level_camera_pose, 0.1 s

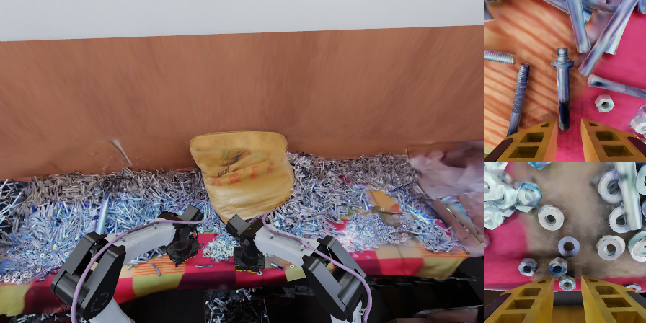R 16 854 294, -14 99 -7, 99 14 -3, 22. L -192 855 333, 0 100 3, 84 -2 54, 19. Camera 1189, 1 73 69, 100 -1 0
R504713323486599493599514497022 L452714333500600503584498554019

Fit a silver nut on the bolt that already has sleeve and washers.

L451715333497600503584501554018
